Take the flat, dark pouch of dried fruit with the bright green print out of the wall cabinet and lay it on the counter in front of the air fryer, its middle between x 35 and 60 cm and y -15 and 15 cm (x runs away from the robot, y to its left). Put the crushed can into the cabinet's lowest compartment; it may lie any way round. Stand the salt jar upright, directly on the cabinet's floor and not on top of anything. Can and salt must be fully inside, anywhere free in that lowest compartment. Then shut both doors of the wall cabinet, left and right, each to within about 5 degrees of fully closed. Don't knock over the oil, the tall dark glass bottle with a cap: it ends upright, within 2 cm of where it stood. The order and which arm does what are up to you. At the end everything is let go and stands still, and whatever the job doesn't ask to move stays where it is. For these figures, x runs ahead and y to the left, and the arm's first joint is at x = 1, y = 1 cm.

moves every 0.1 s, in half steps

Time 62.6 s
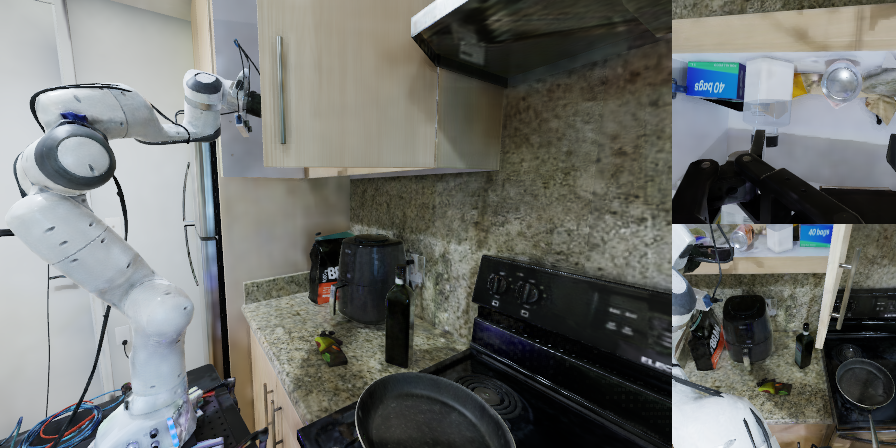C508 R471446488594532513485503599088e369490386

R420524488504498509500
R418526490504498509500
R416528489502498509500
R407532491501498511500
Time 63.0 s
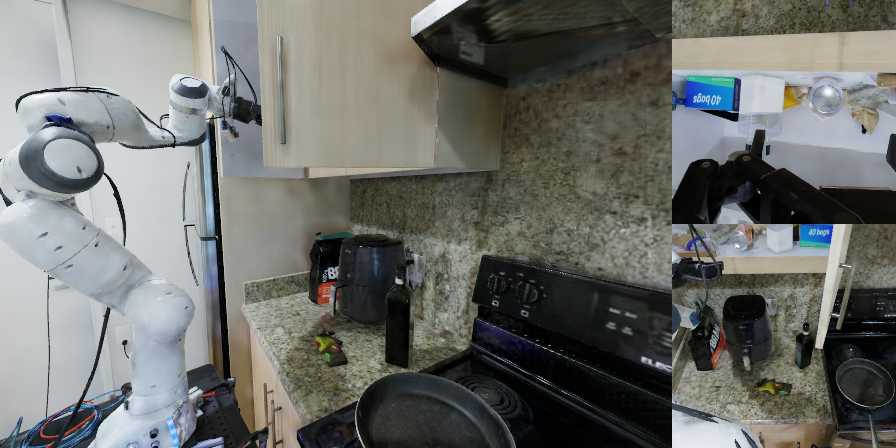C508 R460451489593534515483503599088e365492382

R422524491502498509500
R420524490502498509500
R416526489502498509500
R407530493503498511500
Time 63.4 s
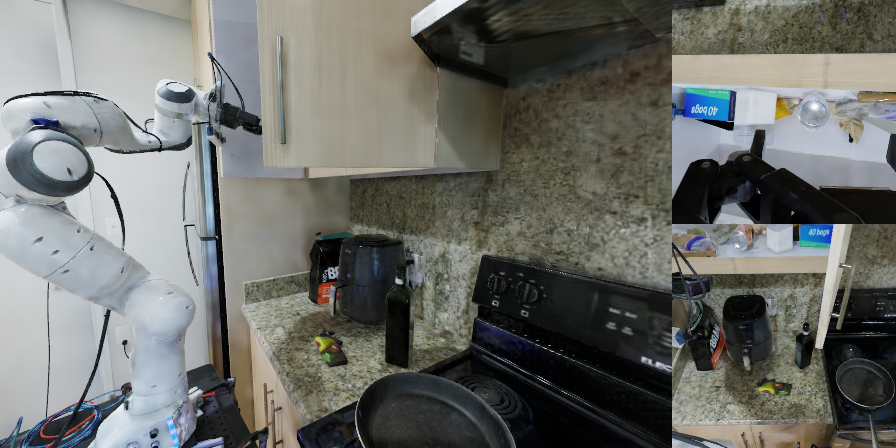C508 R449456490592536516482504598088e362495379

R422522491504498509500
R420522490502498509500
R417524492501496511500
R406530495501496511500
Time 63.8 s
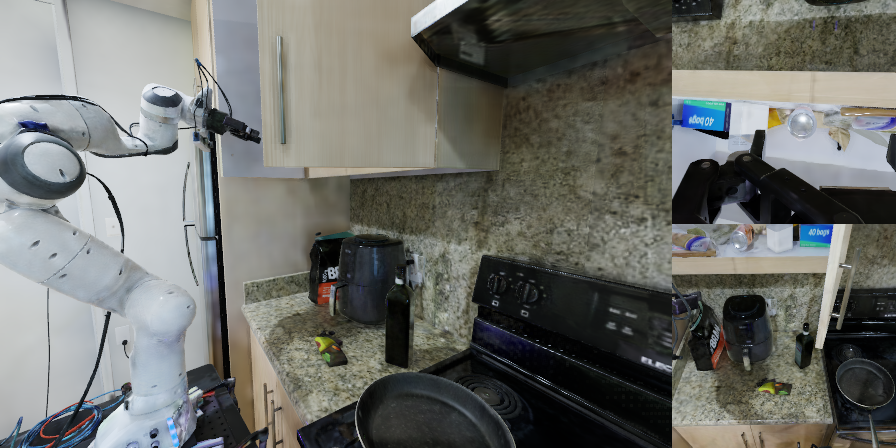C508 R438461491591538517480504598088e359497377

R421522493502498509500
R419522492502498509500
R415524493501498511500
R405528497501496511500
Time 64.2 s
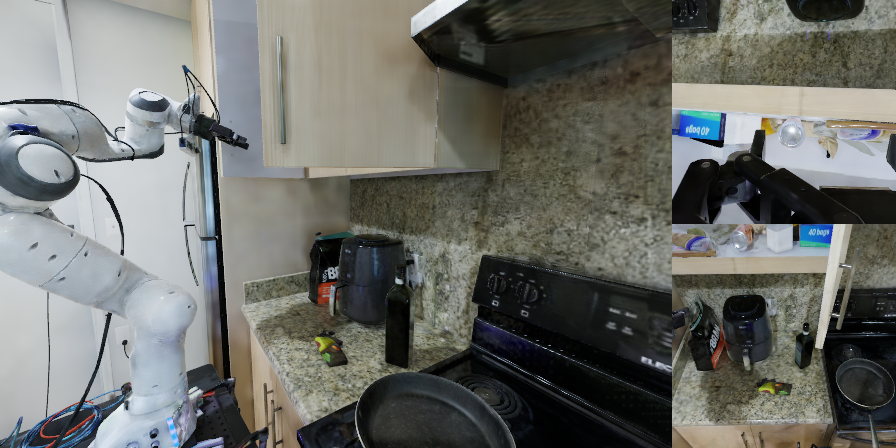C508 R426466492590539518478504598088e357499375

R421520495501496511500
R418520498502496509500
R415522501503496511500
R405526505503496511500
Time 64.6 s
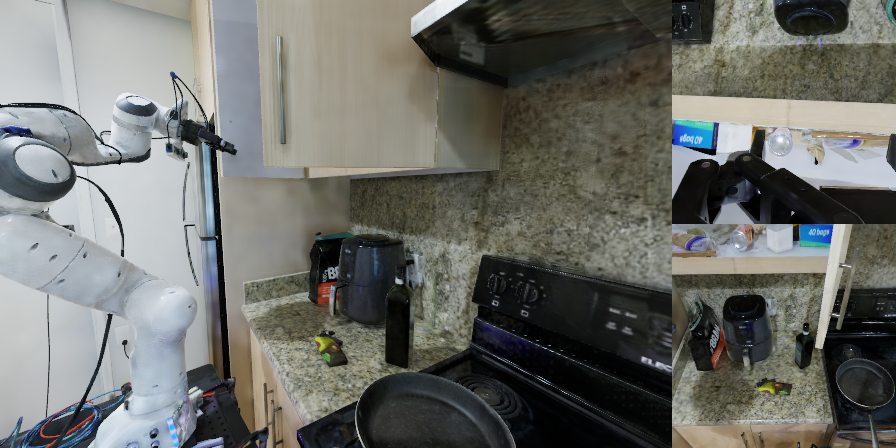C508 R415470494589541520476503597088e355500374

R420518503503496511500
R417514506503496511500
R414512512503494511500
R403514519503494511500
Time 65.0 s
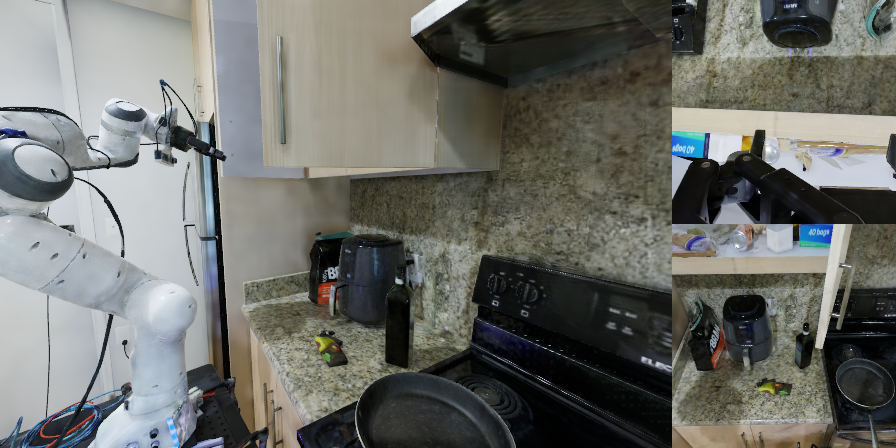C508 R405475497587543523474502596088e354501374

R417506515503494511500
R418504521503494511500
R417504529505494514500
R409506537505494514500
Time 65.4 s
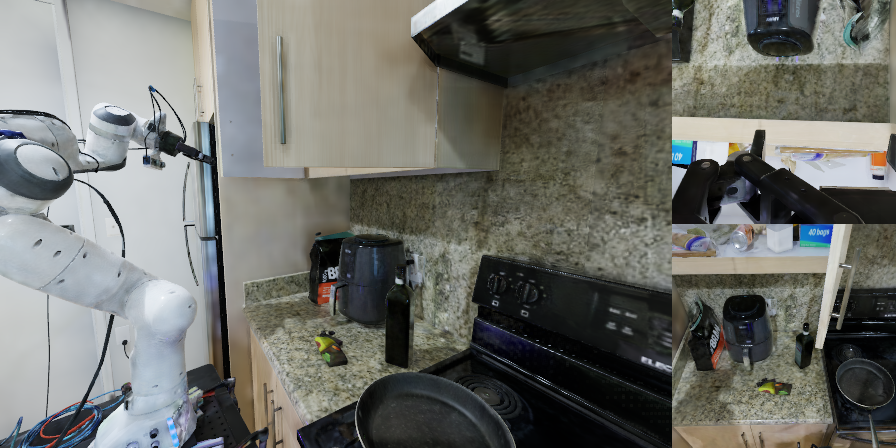C508 R394479500586544527470500595088e352501375

R425500531503496513500
R423498537503494513500
R422498543505494514500
R413498551506492514500
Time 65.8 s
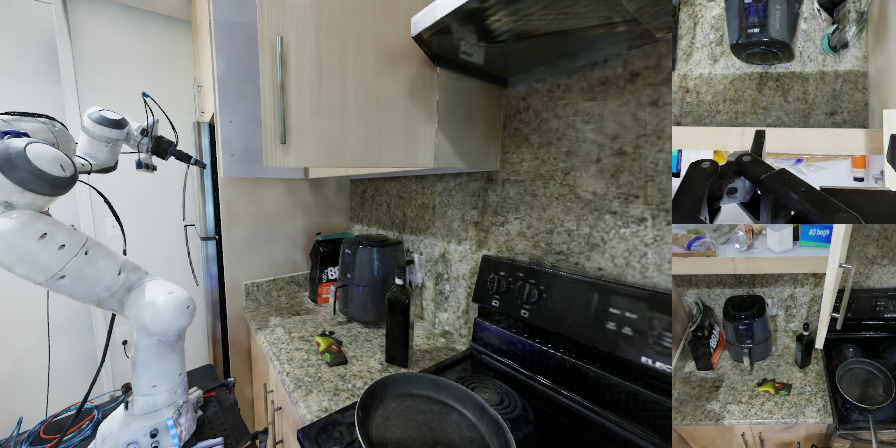C508 R384482506584545531467498594088e351500378

R426496542505494514500
R436496553503492513500
R445498566500488515500
R445502580500486516500
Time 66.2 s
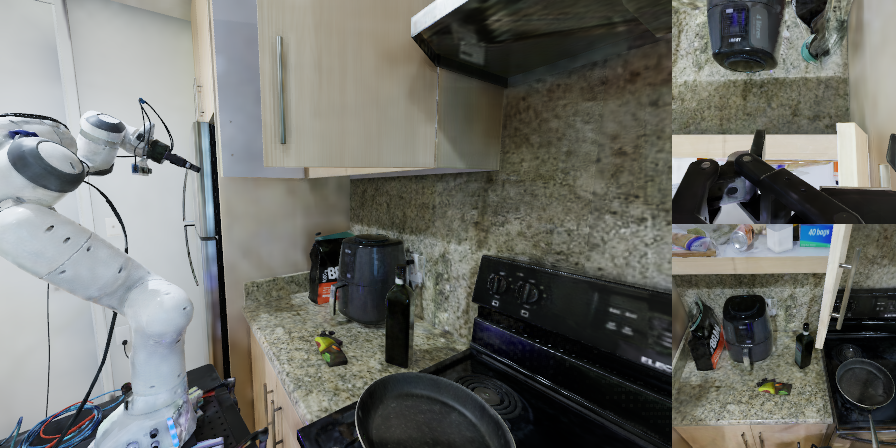C508 R376485514582546534463496593088e350499383

R455496566502488515500
R491492562498488514500
R523488558495486511500
R544486560491484510500
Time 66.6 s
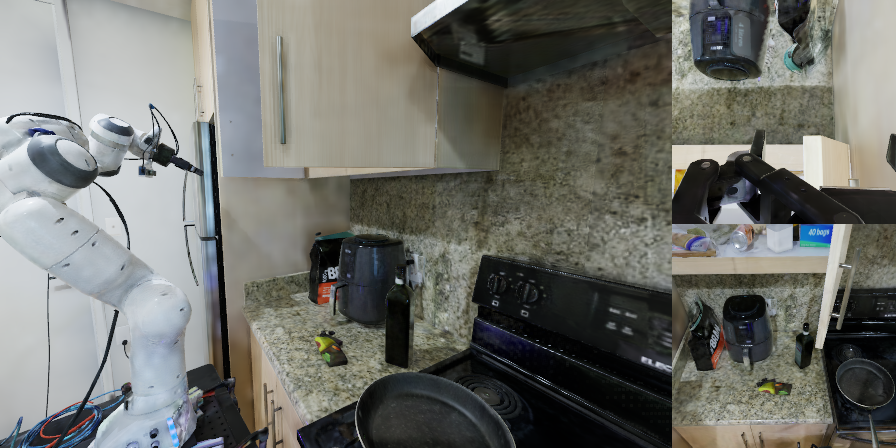C508 R377488522579549536460496592088e352497389

R541484548490486508500
R544482537490488506500
R539480525491488504500
R536476518493490502500
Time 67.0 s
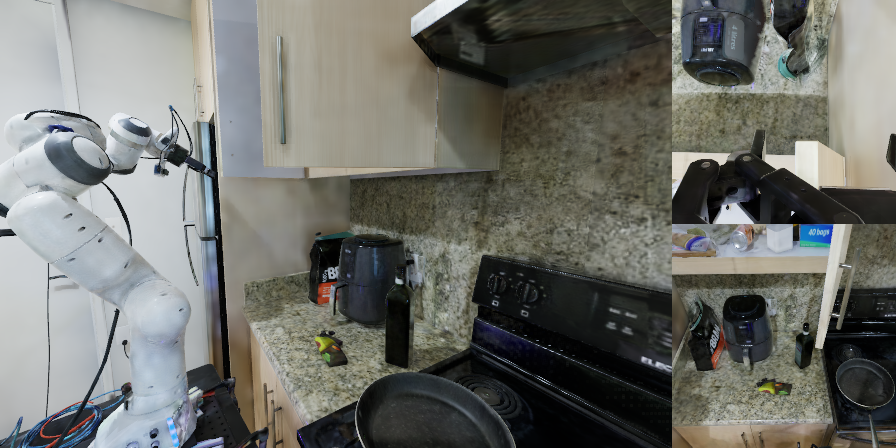C508 R385489528576554536457499590088e356494392

R532474513494490500500
R524474511494490500500
R518474509496492499500
R514474510496492499500
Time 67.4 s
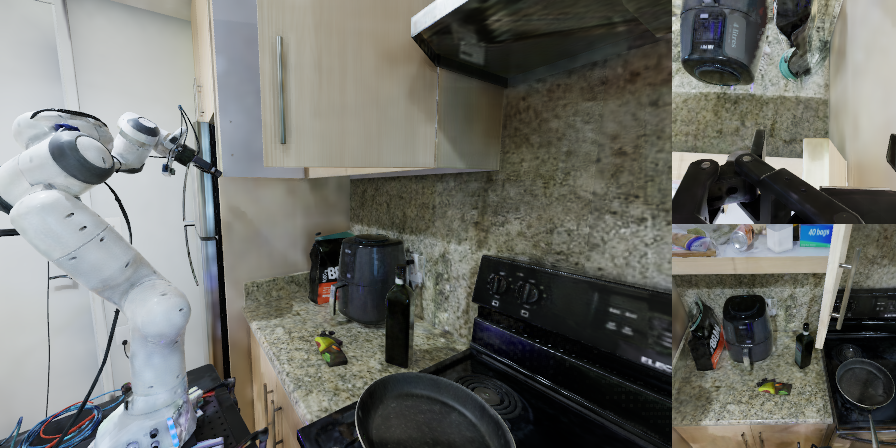C508 R390489529576555536456502590088e357493393

R512474509496492499500
R512474508496492499500
R514474508498492499500
R512474508498492499500
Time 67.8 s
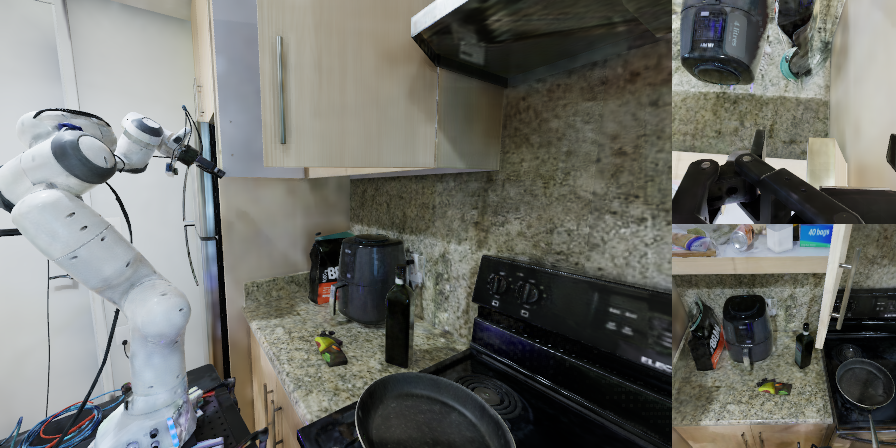C508 R392489530575555535456503590088e358493393

R507472506498492499500
R498472506500494500500
R495472505500494500500
R495472505501494498500
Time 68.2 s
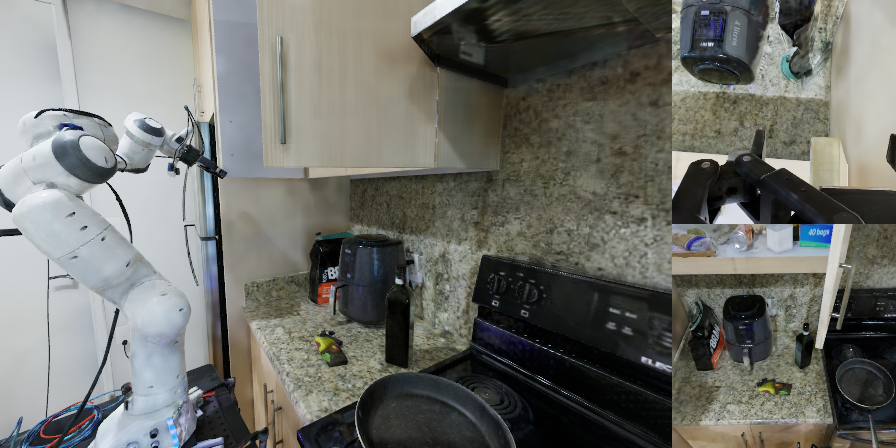C508 R393489530575555536455504589088e358493393

R495472505501494498500
R495474503
R496478501
R498488501
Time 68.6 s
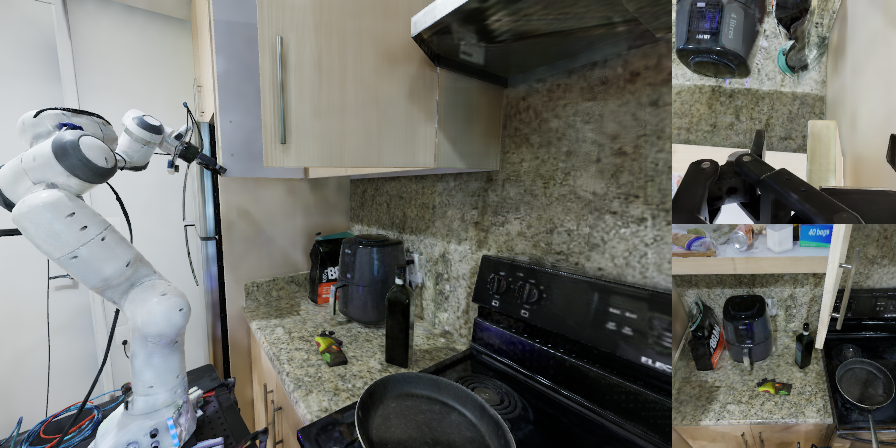C508 R393486530575554537453504588088e358493393

R498496501
hold
R500504500
R500504500
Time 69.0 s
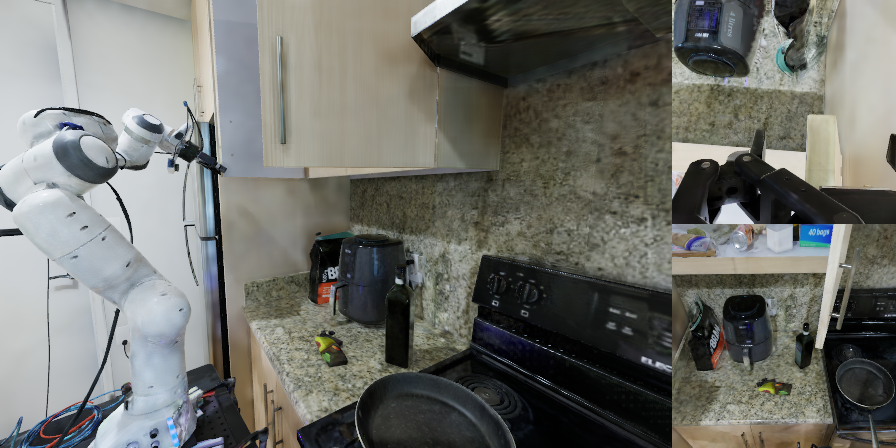C508 R393486531575554538453504588088e358492393

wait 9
R515502483
R530502467
R550504447503502503500
R565506431507502504500
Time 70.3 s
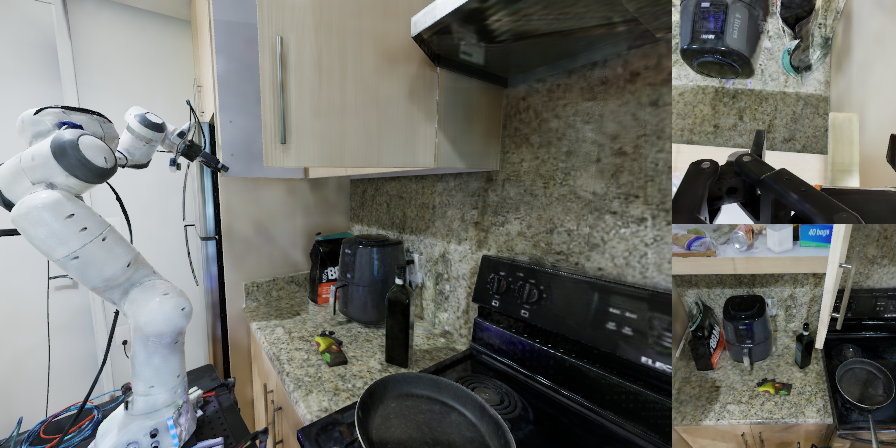C508 R397485527575556537454503589088e359493391

R560510433510502503500
R562514432515504504500
R568518427521506506500
R575520423526508509500
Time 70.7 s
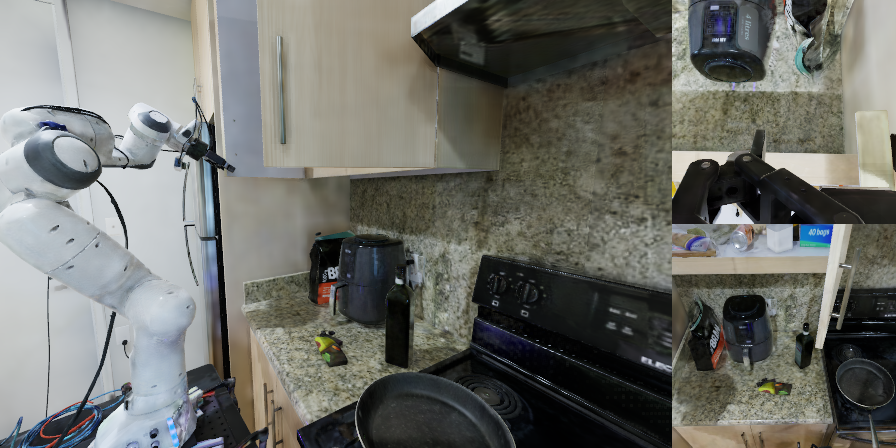C508 R406486519574556538456497590088e359495382

R561518436523508508500
R565520439526510509500
R567522444530510510500
R574526443536510514500
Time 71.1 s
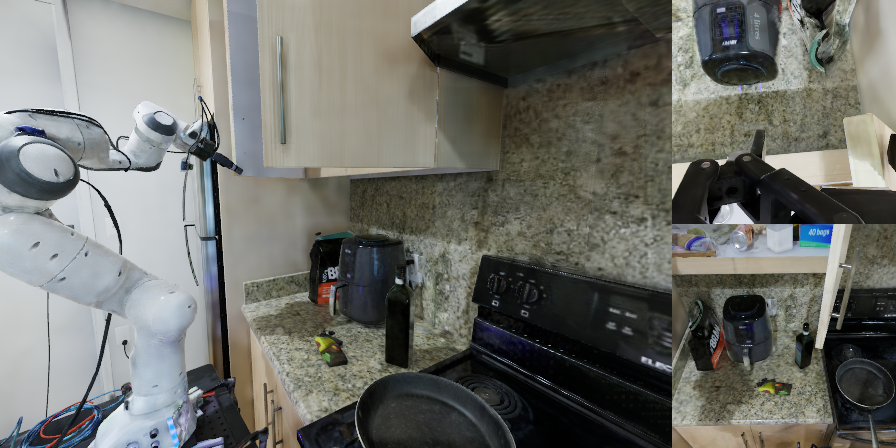C508 R416487511573555541460486591088e357499374

R561524450530510512500
R567524452532510513500
R570524455534510513500
R581524456536510514500
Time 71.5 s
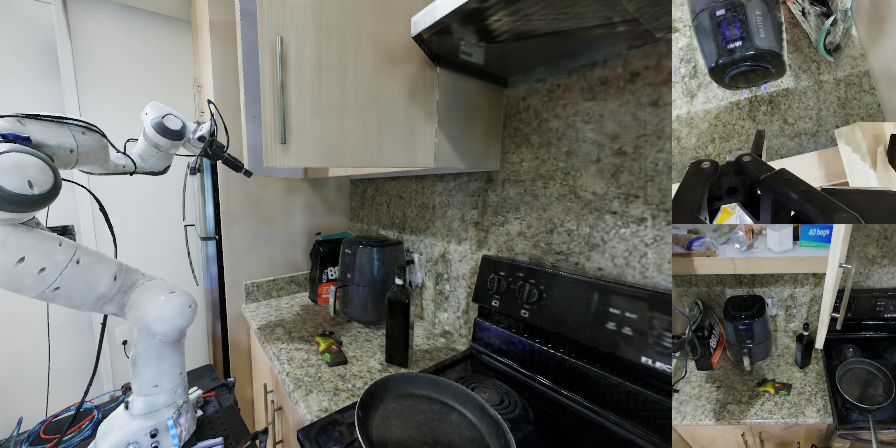C508 R427488505572553544466473590088e355503369

R566522462530510512500
R572522464532510513500
R577520469534512513500
R587518470536512514500
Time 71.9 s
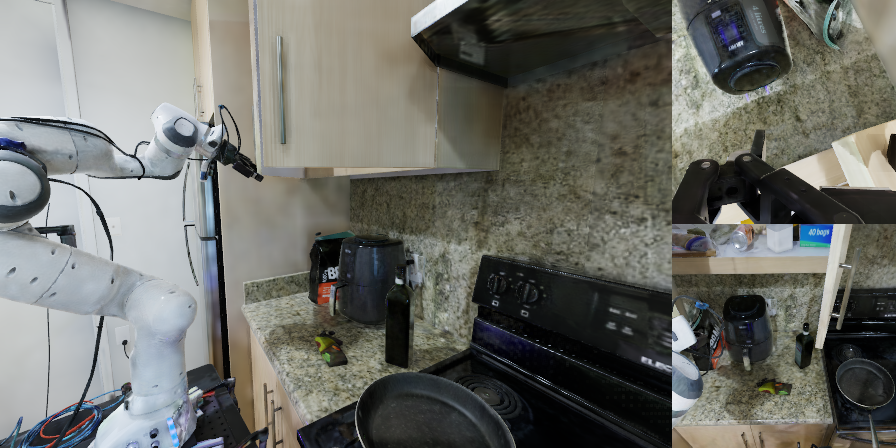C508 R437490501571552547472460587088e355504366

R576516473530512512500
R581516477530512512500
R584514482534514513500
R591514486536514514500
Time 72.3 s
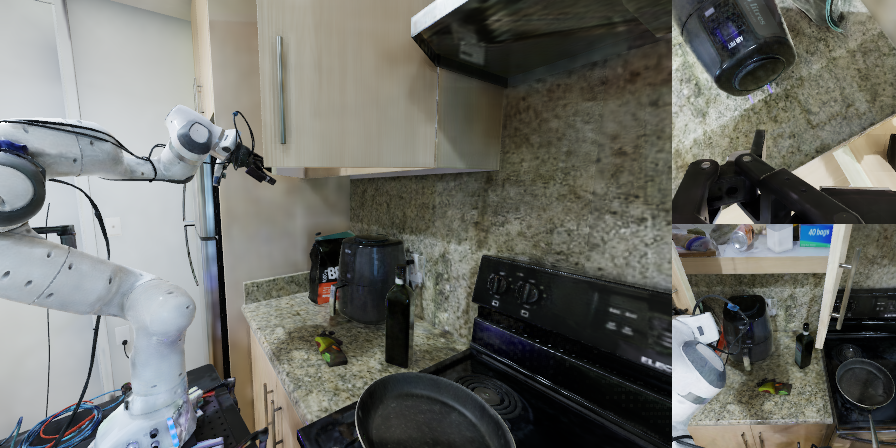C508 R449492499570550550479448583088e355504366

R578512488530512512500
R582512496530512512500
R586512503532512513500
R595512508536514514500
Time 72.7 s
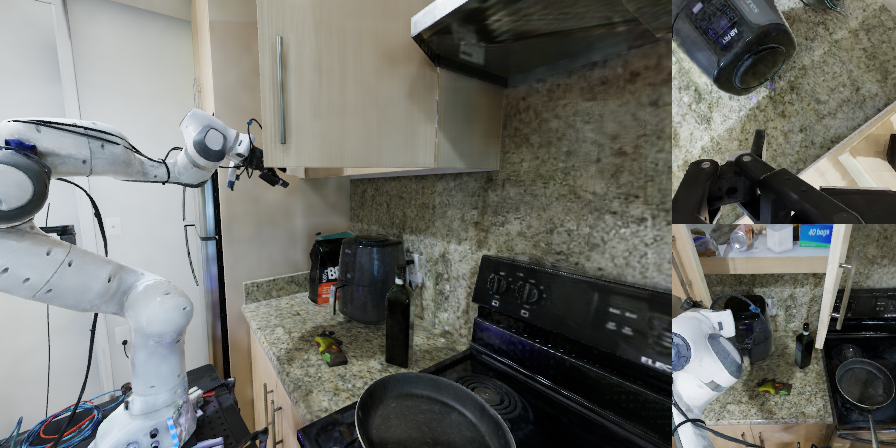C508 R461493498570548552486437576088e356502369

R581510506530512512500
R586510511530512512500
R589508516532512513500
R596506522535512516500
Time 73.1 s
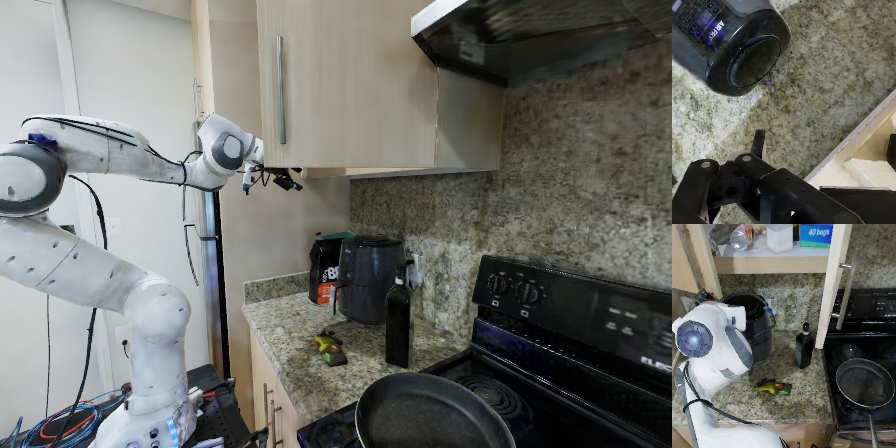C508 R473495499571545555493428569088e358498375

R580506518530512512500
R583504523530512512500
R585498530532512513500
R581494529530512512500
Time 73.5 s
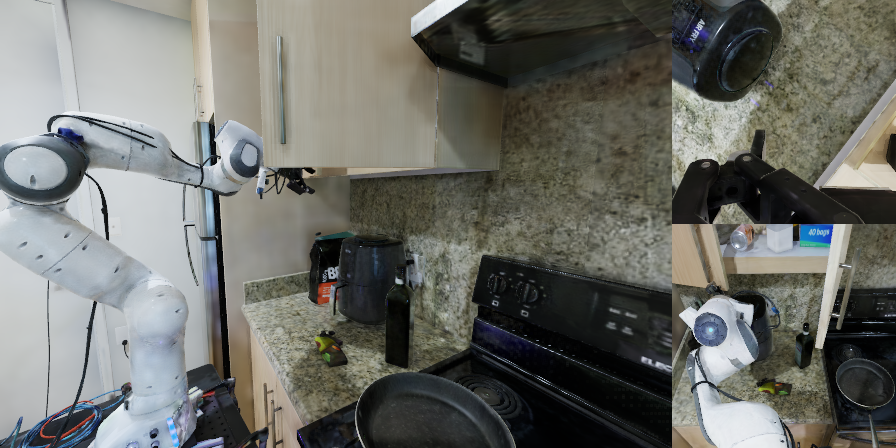C508 R484497503571543556500420560088e363493382

R584494534530512512500
R580494532528512512500
R573492530526510511500
R554492523521508508500
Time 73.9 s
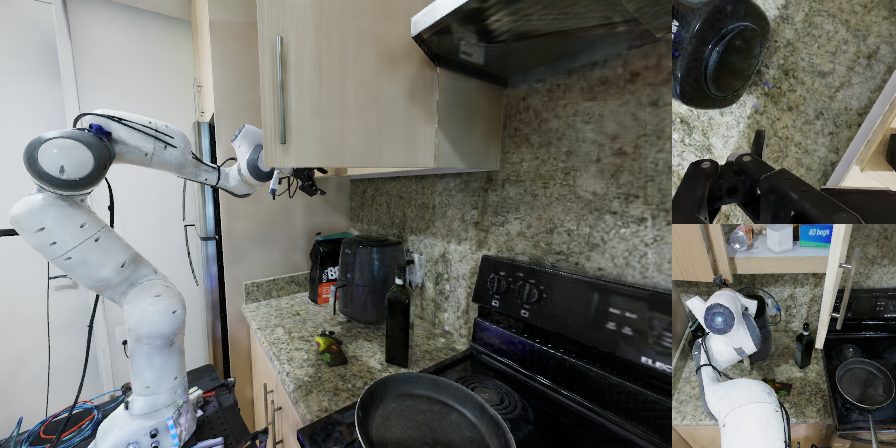C508 R494498507571541557507415552088e369489389

R544490520521508506500
R539488517519508505500
R534488513517508505500
R530488512517506505500
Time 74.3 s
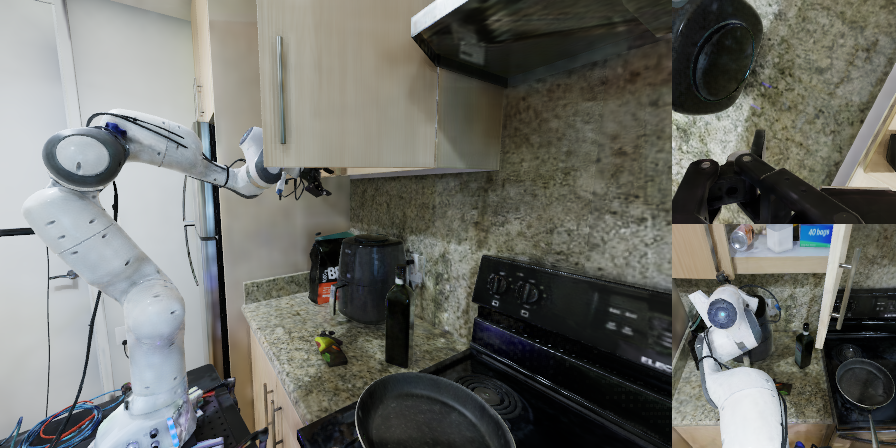C508 R499498510571540558510413548088e373488393

R528488512515506504500
R526490511515506504500
R526490509515506504500
R526490509516506502500
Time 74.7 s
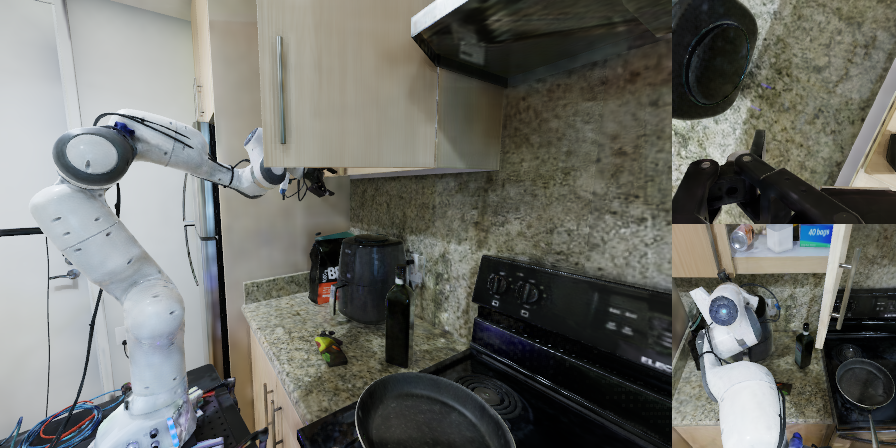C508 R501498511571540558512412545088e375487395

R521490506514506502500
R516490502512504501500
R512490501510504501500
R508488500510504501500
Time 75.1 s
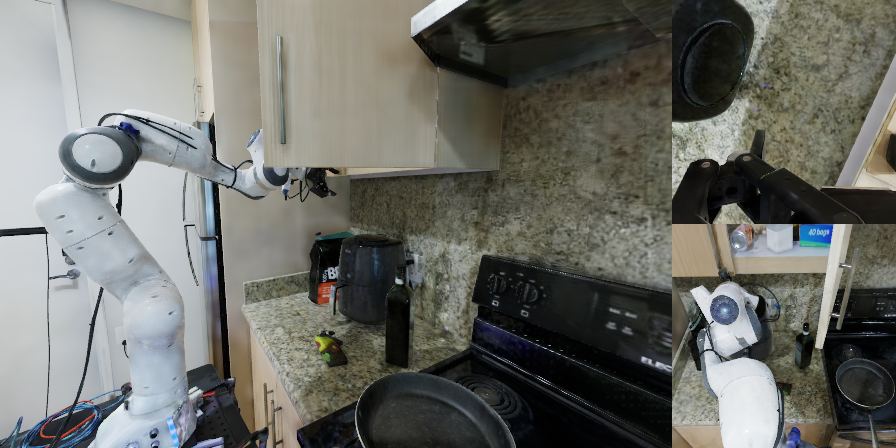C508 R503498512571539558513411544088e376486397

R507488498510504501500
R507488498510504501500
R505492497508502502500
R504496499
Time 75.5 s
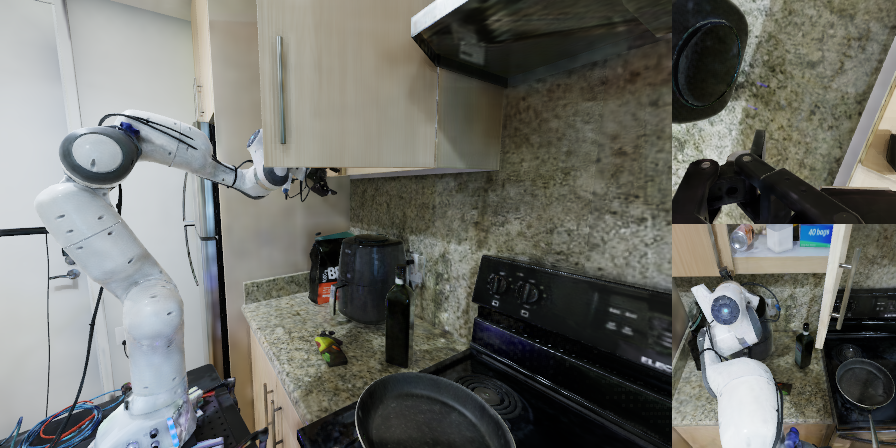C508 R504497512572537559514410541088e376486397

hold
hold
hold
hold
R499518475501500496500
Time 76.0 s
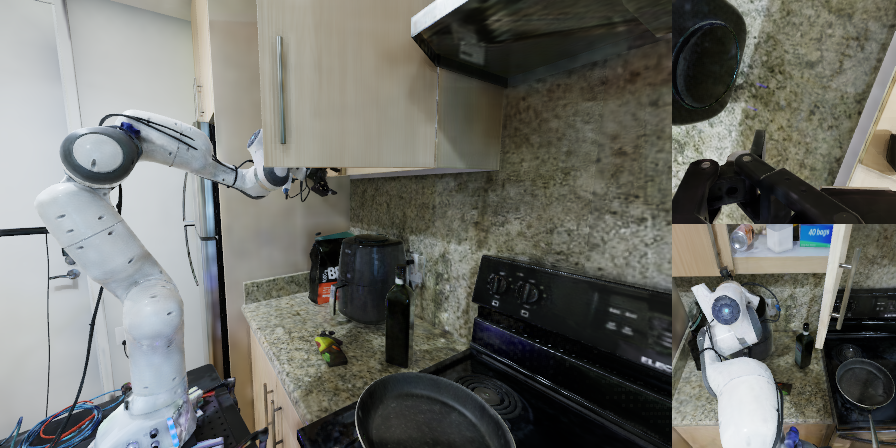C508 R504496512572537559514409540088e376486397

R497536451502500494500
R496542447
R488556430500500494500
R481558420498500491500
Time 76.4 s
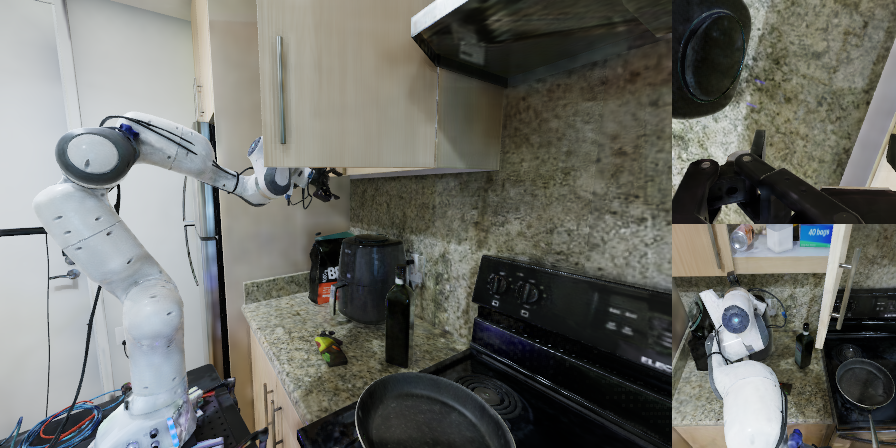C508 R506501506573534559513408537088e375487396

R475564410497498489500
R474554422496498491500
R472556420497498489500
R470558421497496489500
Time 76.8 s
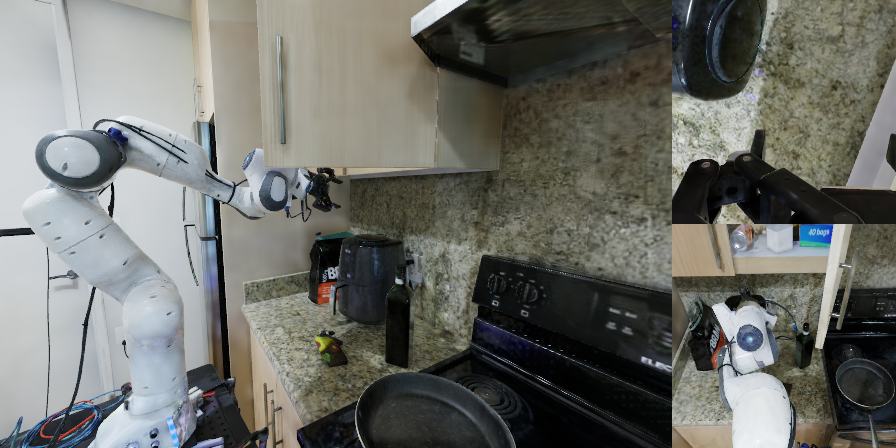C508 R506508496575530559510407535088e372488392

R471566415497496489500
R472558430496496491500
R469558431496494491500
R467558433496494491500
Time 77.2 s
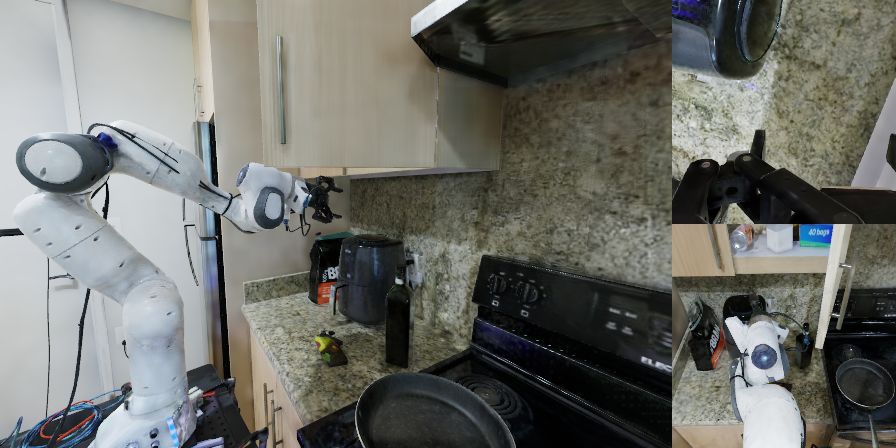C508 R506516485577526558506406534088e370489388

R466562426497494489500
R466554441498494491500
R468552437498492491500
R469548433498492491500
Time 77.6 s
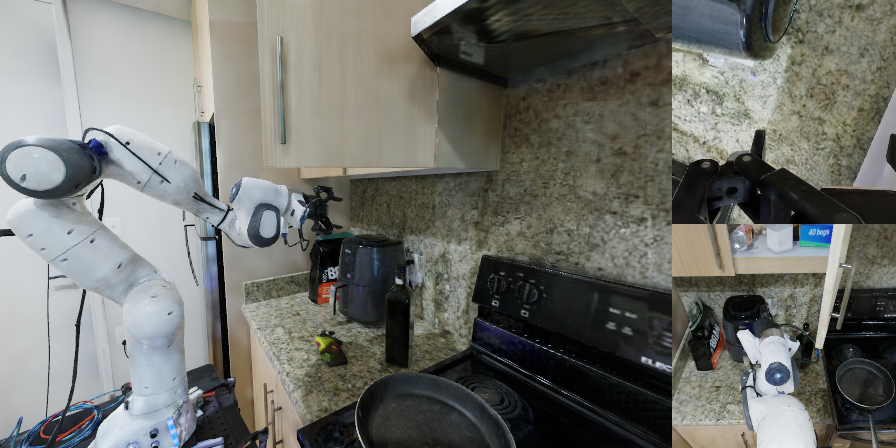C508 R506523473578523558503406533088e369491384

R471550426498492491500
R470542442498492493500
R472536443500494492500
R476530437500494492500
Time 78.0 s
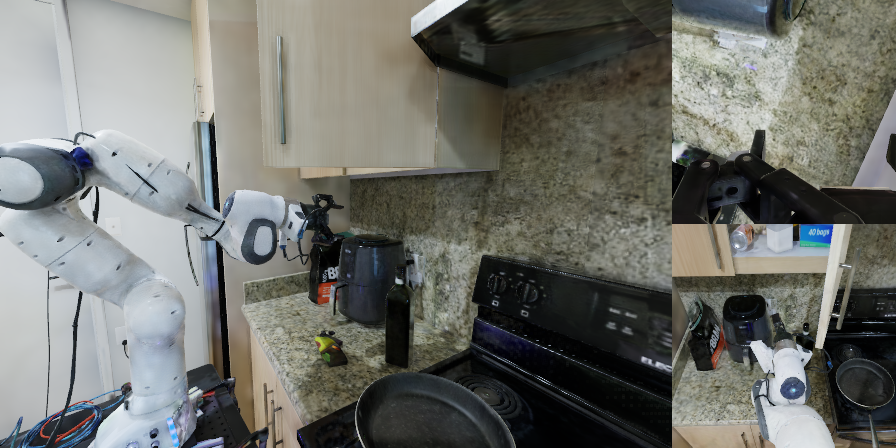C508 R507528461580519557500405532088e369493377

R480530428501494490500
R478526444500492492500
R480520445500492492500
R482514443502492492500
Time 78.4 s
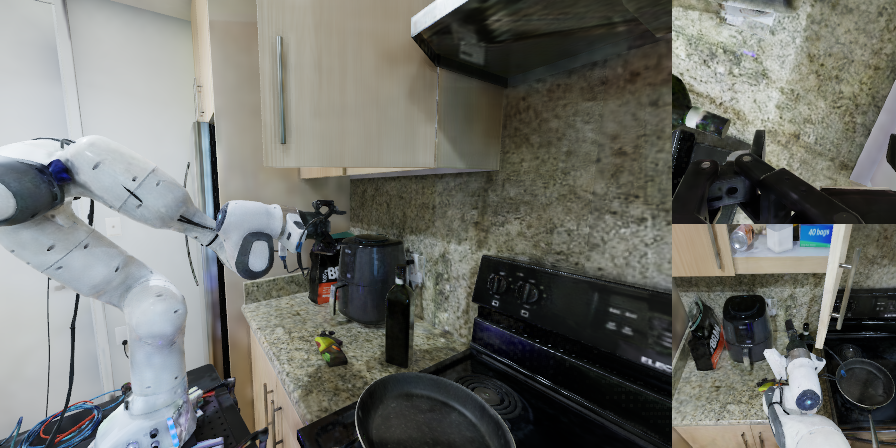C508 R508531449581516556497405532088e369496370

R487510434502494492500
R485508450502492494500
R486502453502492494500
R490500452502492494500
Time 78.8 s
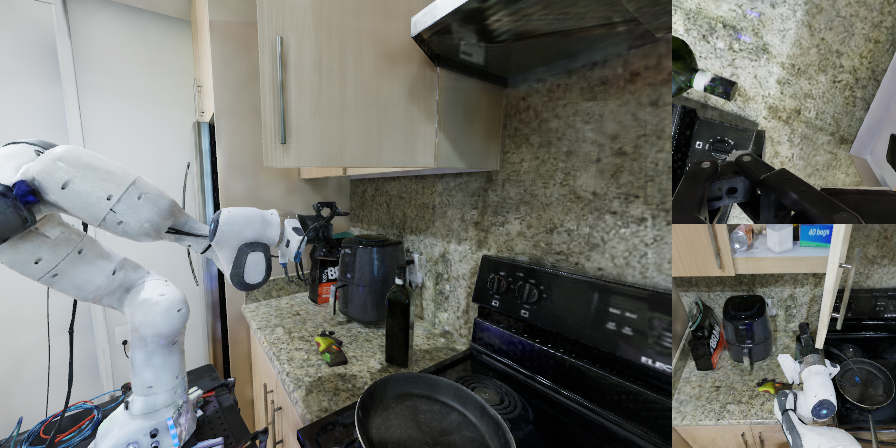C508 R510530436583512554494405529088e368501362

R499496444501494496500
R497496458499492498500
R501490457499492498500e486584415
R506486454501492496500
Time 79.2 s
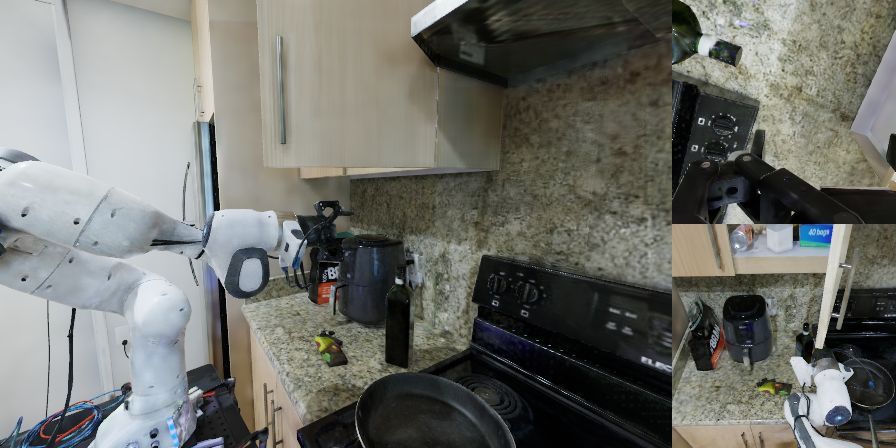C508 R513528424585509552493404528088e365509353

R511482445501494496500
R509488461501492496500
R509486461501492496500
R512486458501492496500
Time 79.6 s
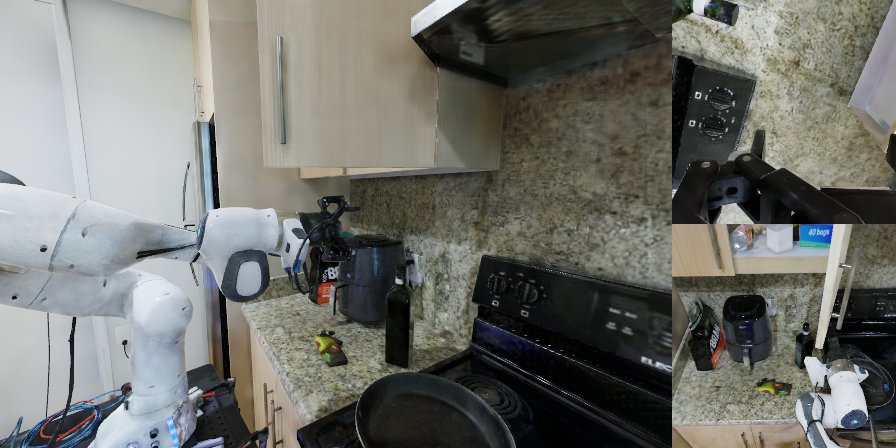C508 R516525413587506550492404526088e363517346

R516484450499492496500
R512490464499492496500
R513488462501492496500
R515488461501492496500
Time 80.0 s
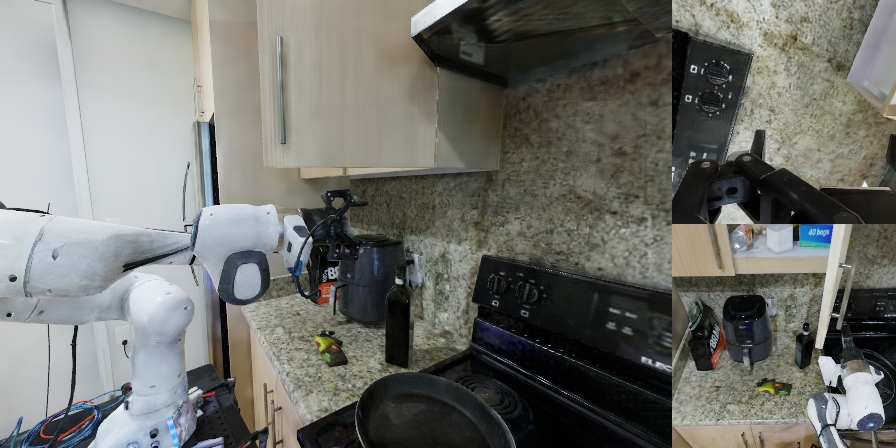C508 R519521401588504547491404525088e362526341

R520486451499492496500
R518490465499490496500
R517458478500490485500
R517426490501490475500
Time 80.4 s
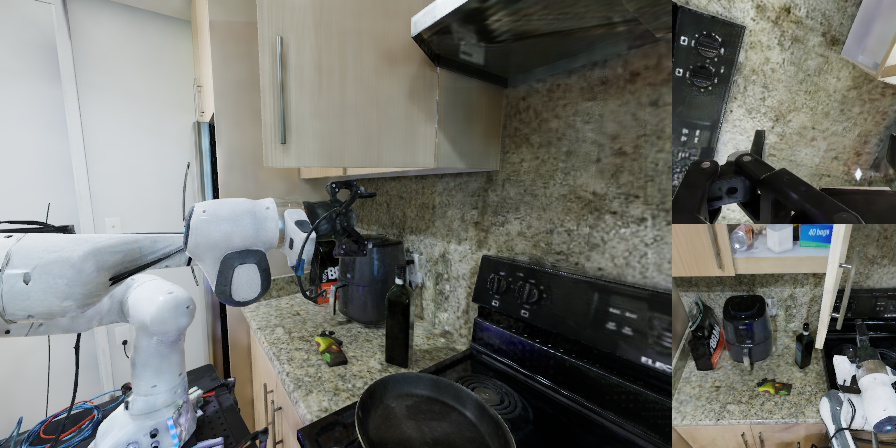C508 R522514391589499546487404524088e363533336

R509402536497488466500
R498386576494486461500
R487398615493486465500
R485420631491488471500
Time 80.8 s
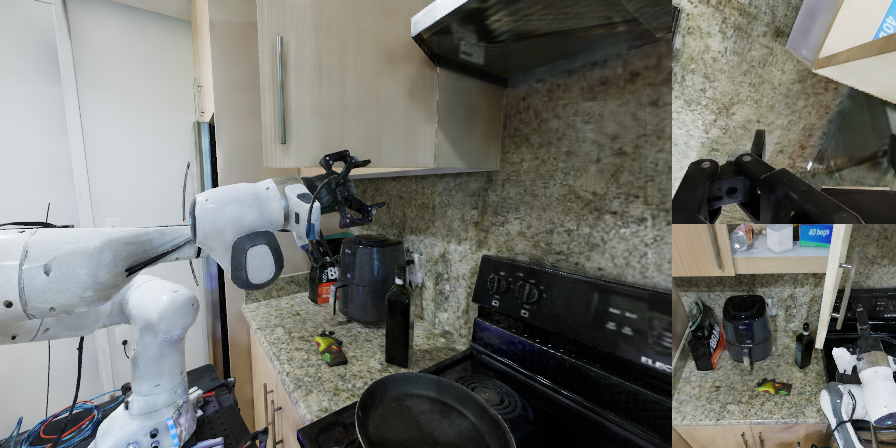C508 R520496396585482549468408523088e369532334

R489462632492492485500
R492496628494492500500
R494516612494492507500e516422548
R491526608496490515500e508444538
